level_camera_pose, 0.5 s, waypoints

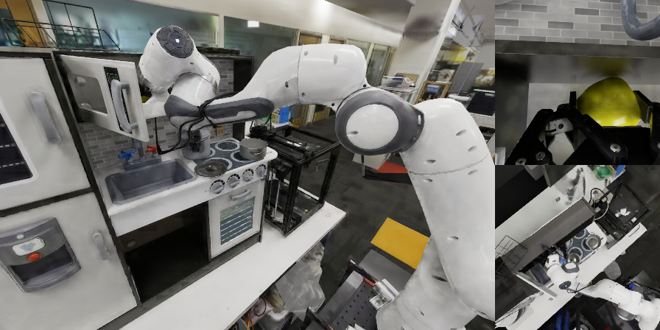R -349 153 703, -60 48 63, -72 1 -69, 70. Camera 910, 2 48 88, 100 -5 0
R413538426440548563428501431070

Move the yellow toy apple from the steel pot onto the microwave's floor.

R412540426440549563428500431088
